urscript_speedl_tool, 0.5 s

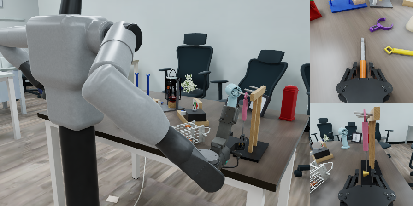R 269 327 811, 56 0 83, 83 4 -56, 31. L -302 399 1339, 75 49 44, 50 -1 -86, 31. Camera 417, 0 26 97, 100 0 0

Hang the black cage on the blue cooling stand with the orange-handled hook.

speedl(in_tool([0.000, 0.000, 0.000, 0.00, 0.00, 0.00]), a=5) # right
rq_move(143) # right
speedl(in_tool([-0.002, 0.000, 0.008, 0.00, 0.00, 0.01]), a=5) # left
rq_move(255) # left
